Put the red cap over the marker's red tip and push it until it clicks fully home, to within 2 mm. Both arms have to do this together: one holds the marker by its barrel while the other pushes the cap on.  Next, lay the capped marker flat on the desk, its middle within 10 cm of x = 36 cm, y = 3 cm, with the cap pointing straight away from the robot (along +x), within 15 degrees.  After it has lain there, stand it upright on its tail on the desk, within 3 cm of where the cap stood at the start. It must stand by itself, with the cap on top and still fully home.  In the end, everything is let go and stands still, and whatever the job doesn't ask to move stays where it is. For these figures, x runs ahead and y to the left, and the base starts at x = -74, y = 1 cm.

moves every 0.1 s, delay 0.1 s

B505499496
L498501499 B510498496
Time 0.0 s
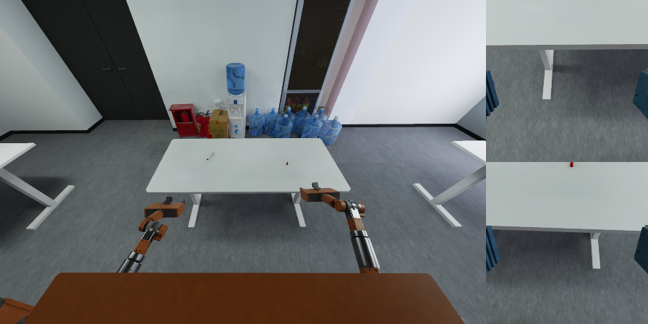C545 R591688386501567575600496502088e596651253 L397700373498567574600501501088e394653240 E500545

L498501499 B515496496
B517495496
B518494496
B518494496
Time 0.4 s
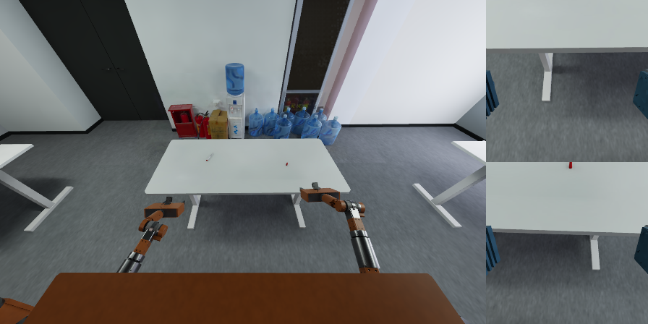C545 R596690382501567575600496502088e601653249 L401701369498567574600501501088e399655235 E500545

B518494496
B518495496
B518495495
B518495495
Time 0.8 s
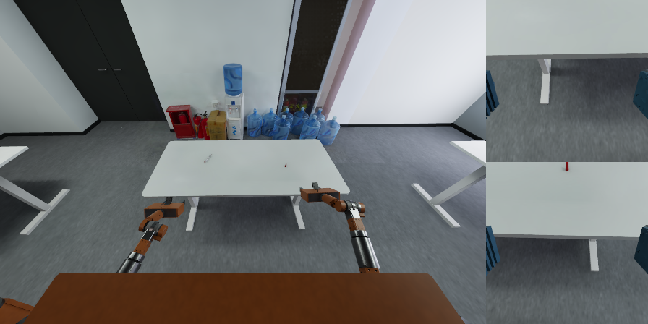C545 R596690388501567575600496502088e602653255 L401702374498567574600501502088e399655240 E500545

B518494496
B518494496
B518494496
B518494496
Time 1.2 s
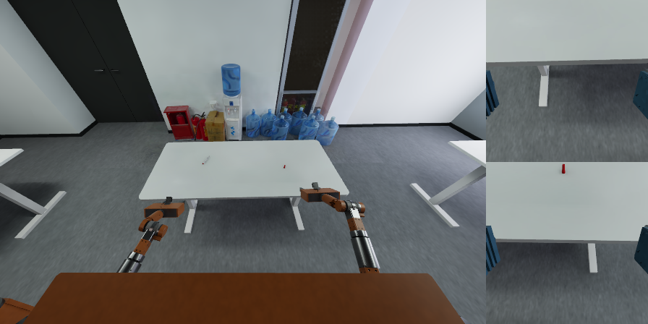C544 R595692388501567575600496502088e601655255 L400703374498567574600501501088e398657240 E500545

B518494496
B518494495
B518494495
B518494495
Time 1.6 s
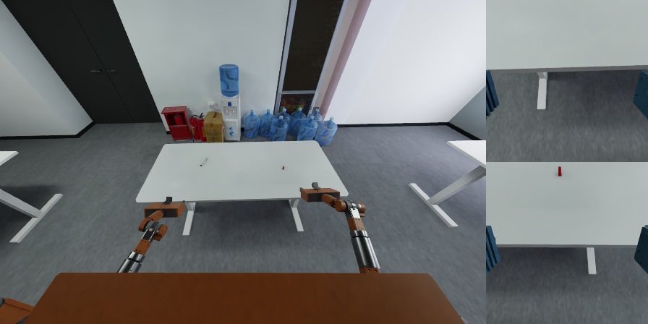C545 R597691385501567575600496502088e603654252 L403703371498567574600501501088e401656237 E500545

B518495496
B518495496
B518495496
B519494496
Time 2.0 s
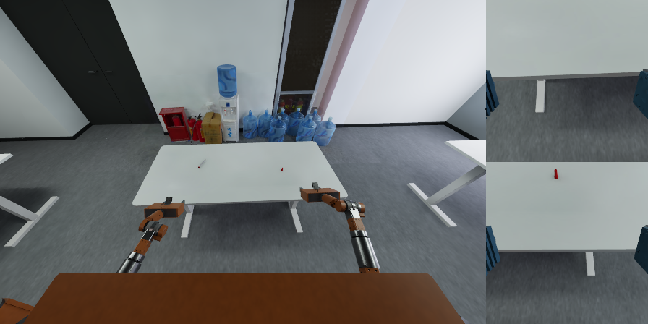C545 R594696382501567575600496502088e599659249 L399708369498567574600501501088e396661235 E500545

B519494496
B519494495
B518494495
B518494496
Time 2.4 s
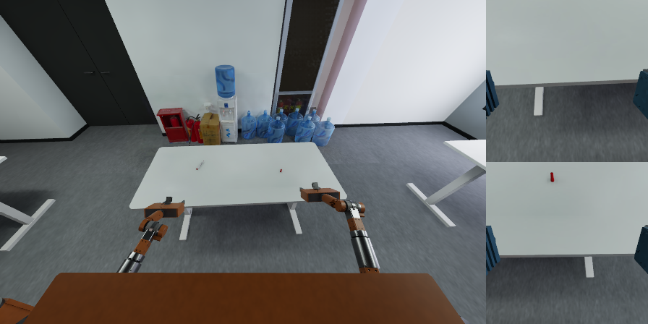C545 R598689390501567575600496502088e604652257 L404701377498567574600501501088e401654243 E500545

B518494496
B518494496
B518495496
B518495495
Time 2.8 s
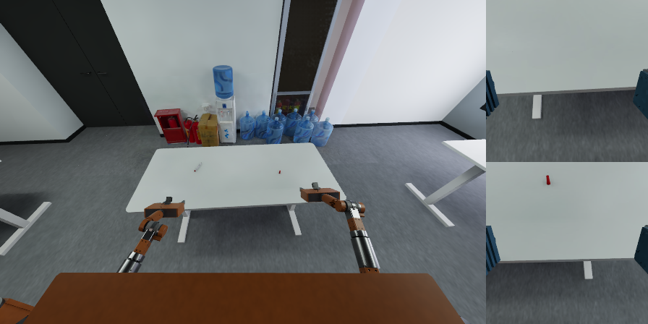C545 R596689384501567575600496502088e602652251 L402701371498567574600501501088e399654237 E500545

B518495495
B518494496
B518494496
B518494496
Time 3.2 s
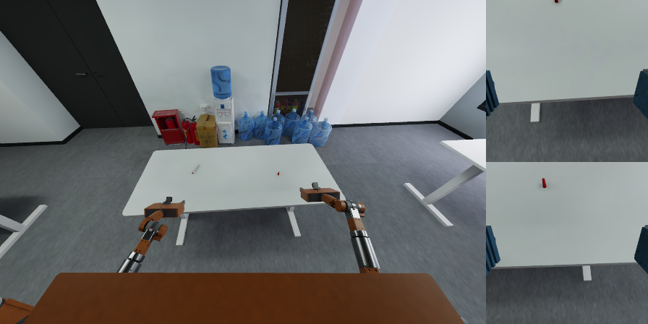C545 R595691384500567575600496503088e601654251 L400703370498567574600501502088e399656236 E500545

B518494496
B518494495
B519494495
B519494495
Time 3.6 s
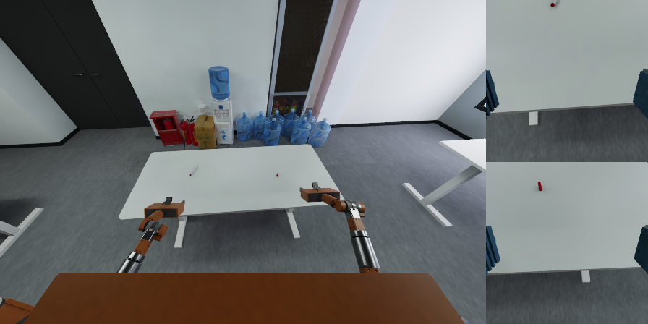C544 R596685387501567575600496502088e602647254 L401696373498567574600501502088e399650239 E500545

B519495496
B518495496
B518495496
B518494496
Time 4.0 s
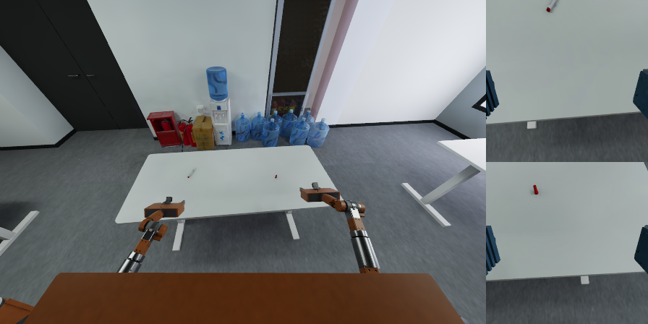C544 R595691386500567575600496503088e602654253 L400702371497567574600501502088e400656237 E500545

B518494496
B518494496
B518494495
B518494495
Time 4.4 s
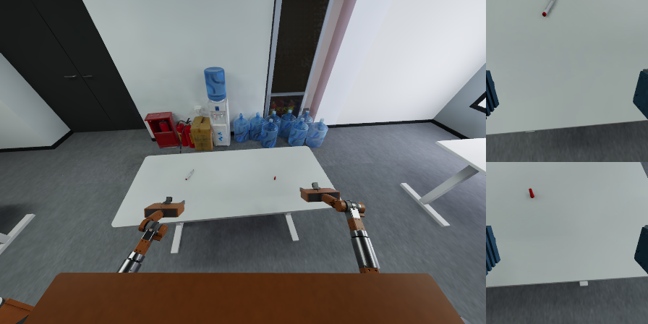C545 R597692384501567575600496502088e602654251 L402703370498567574600501501088e400657236 E500545

B518494496
B518495496
B518495496
B518495496
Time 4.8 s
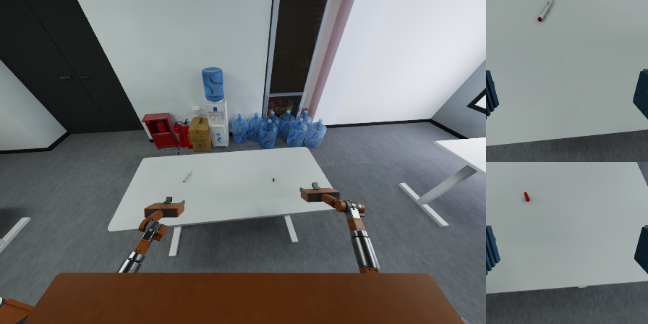C545 R597691385501567575600496502088e603654252 L403702372498567574600501501088e400656239 E500545

B518494495
B519494495
B519494496
B519494496
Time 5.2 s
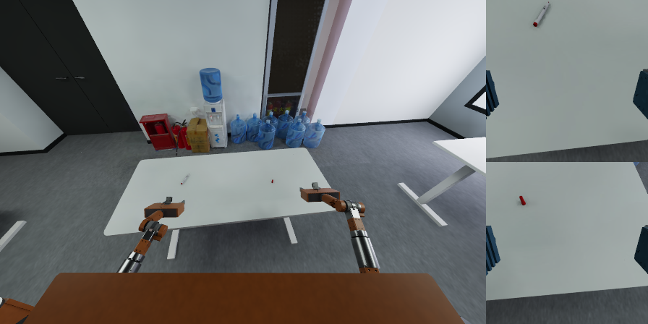C545 R595684386500567575600496503088e602646253 L401695371498567574600501502088e399649237 E500545

B518494496
B518494495
B518495495
B518495496
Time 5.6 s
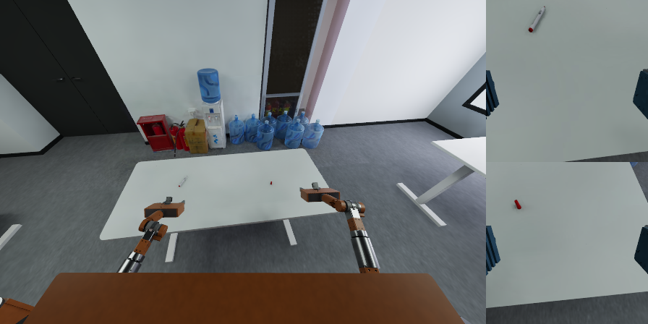C545 R595684385501567575600496502088e600647252 L400696372498567574600501501088e397649238 E500545

B518495496
B518494496
B518494496
B519494496
